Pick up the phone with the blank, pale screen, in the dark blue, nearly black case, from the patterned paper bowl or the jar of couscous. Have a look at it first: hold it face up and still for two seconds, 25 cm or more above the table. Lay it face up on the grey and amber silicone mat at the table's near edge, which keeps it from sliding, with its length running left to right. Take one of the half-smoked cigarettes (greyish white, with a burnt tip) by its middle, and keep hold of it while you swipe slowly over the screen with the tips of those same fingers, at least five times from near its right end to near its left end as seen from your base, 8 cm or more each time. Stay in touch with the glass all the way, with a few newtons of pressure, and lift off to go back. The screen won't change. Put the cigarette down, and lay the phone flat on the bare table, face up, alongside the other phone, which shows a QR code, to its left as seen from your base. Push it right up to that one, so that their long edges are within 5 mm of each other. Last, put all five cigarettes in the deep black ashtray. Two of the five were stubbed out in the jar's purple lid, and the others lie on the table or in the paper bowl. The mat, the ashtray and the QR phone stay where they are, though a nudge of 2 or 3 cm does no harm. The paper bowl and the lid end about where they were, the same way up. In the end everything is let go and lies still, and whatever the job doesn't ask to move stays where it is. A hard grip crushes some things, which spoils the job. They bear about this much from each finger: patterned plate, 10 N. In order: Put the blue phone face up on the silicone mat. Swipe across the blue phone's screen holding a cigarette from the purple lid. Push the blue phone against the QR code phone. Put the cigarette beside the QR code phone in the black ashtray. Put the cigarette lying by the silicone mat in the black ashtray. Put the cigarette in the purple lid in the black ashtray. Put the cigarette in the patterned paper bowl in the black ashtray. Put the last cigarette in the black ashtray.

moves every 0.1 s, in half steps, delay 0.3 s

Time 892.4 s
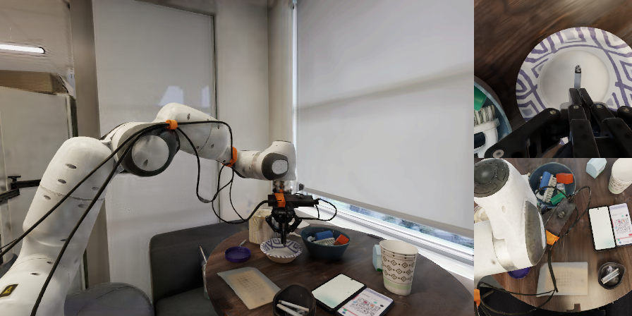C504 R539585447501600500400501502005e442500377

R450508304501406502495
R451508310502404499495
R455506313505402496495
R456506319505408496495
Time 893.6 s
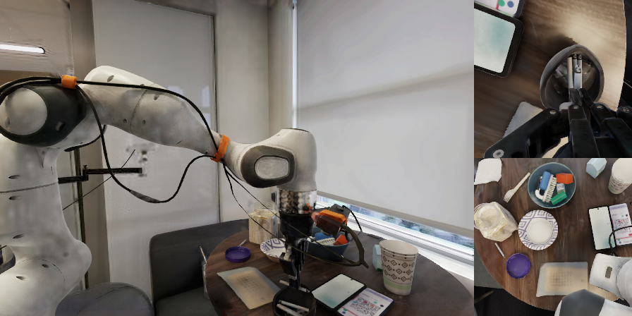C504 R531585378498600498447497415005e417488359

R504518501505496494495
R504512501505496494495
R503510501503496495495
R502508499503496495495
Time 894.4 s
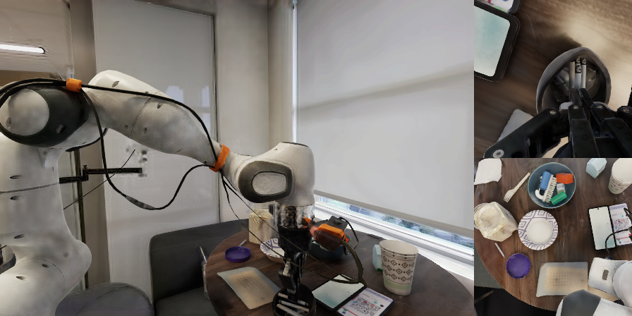C504 R530591378499600499449498414005e418488359

R497498503
R497498503
R497496503
R498496501
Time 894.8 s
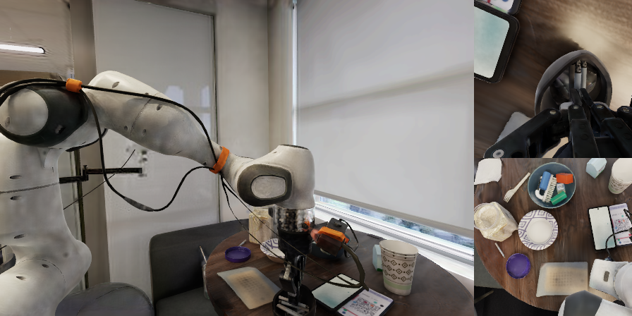C504 R530592378499600500450499413005e418488359

hold
hold
hold
hold
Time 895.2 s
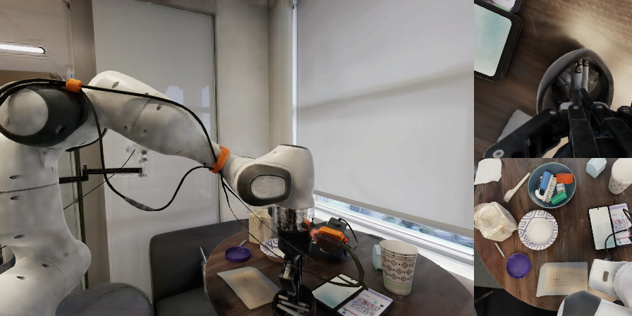C504 R530592378500600500450500413005e418488359

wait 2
R498500501500500500514
R498500501500500500513
R500500500500500500512
hold
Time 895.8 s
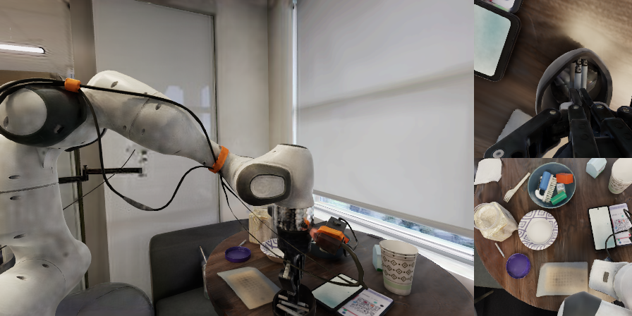C504 R530592378500600500450500413006e418488359

R500486500
R500472500
R500430500
R498392501
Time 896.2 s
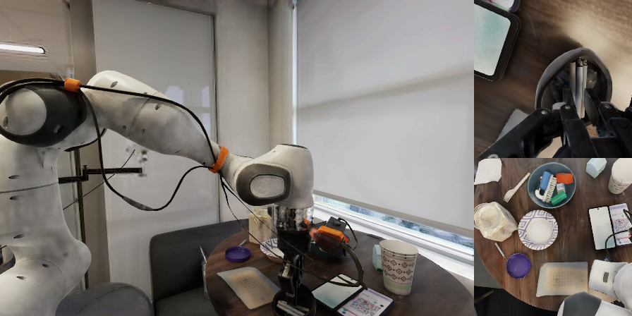C504 R530592378500600500450500413018e417488359

R493358519
R488338537
R475374583501518504514
R466418619504536505514
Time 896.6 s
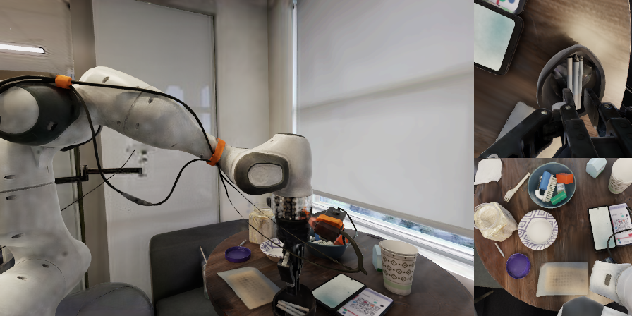C504 R530581378501600500450501413018e414487359

R458480647502554508511
R455522658503566510500
R455544658503574510500
R456554656505580509500
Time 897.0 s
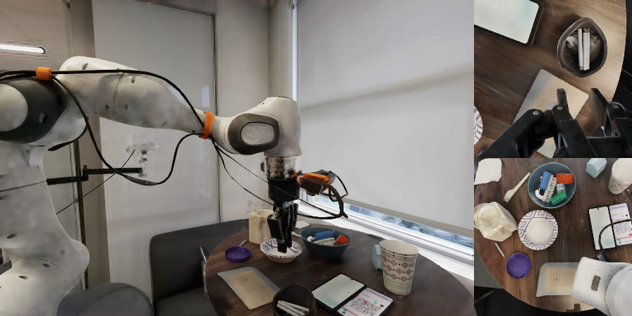C504 R525564393502600503441504420032e409487360

R464556654506584505500
R466556655506586505500
R467556657507588502500
R468556661508588504500
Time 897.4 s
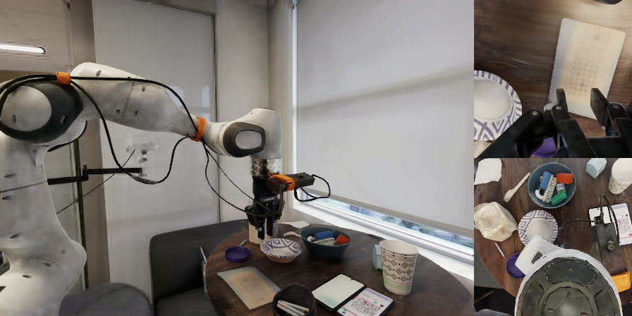C504 R516570418500600506416503446032e410487363

R469556663508588504500
R469556663508586504500
R471554664507582502500
R474552665505578503500
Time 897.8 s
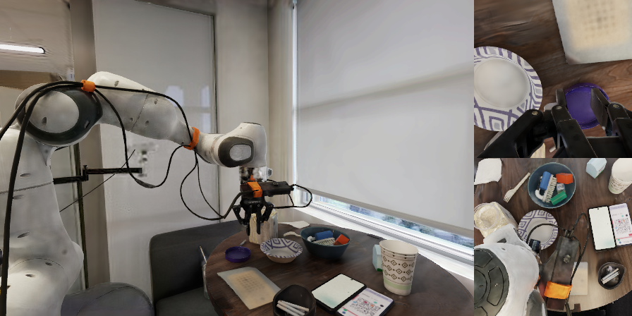C504 R509577442502600509401503486032e413488367

R484554650504570501500
R491558635504562501500
R507558590503546501500
R517556555501532502500
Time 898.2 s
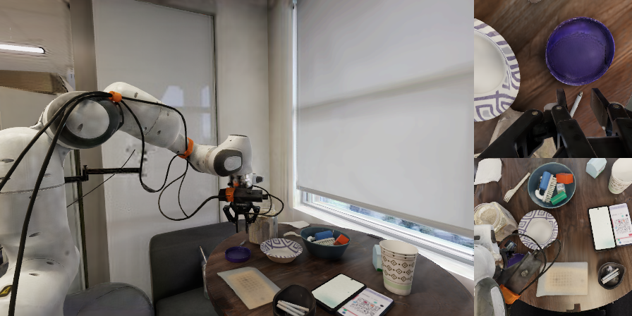C504 R500584465504599512403501524032e419490372

R525538528500520500500
R528520516499514498500
R525506513499508496500
R523500512499506496500
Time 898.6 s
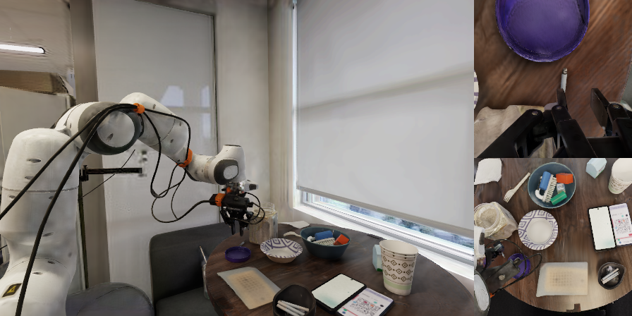C504 R498593475504599513409499541032e424492376

R522500510499506496500
R520502511499504496500
R518504509
R511504509
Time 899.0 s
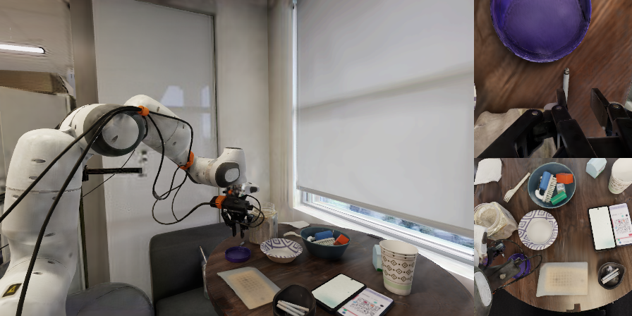C504 R499593475505599513410499543032e426493377

R506504506
R501502504
hold
hold
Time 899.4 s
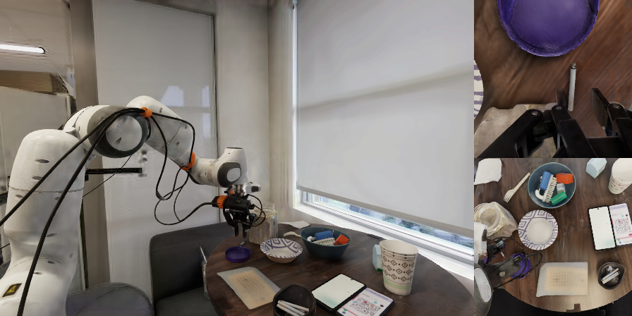C504 R501594476507599512410500545032e427493378

R497496497
R499498496
R501498496
R501498496
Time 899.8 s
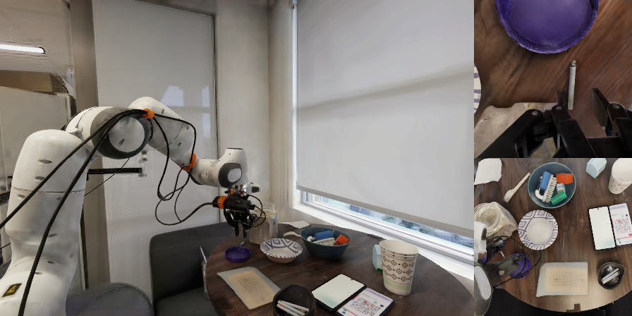C504 R501594477506599513410500544032e428494378

R499498496
R499498496
R497498497
R497498497
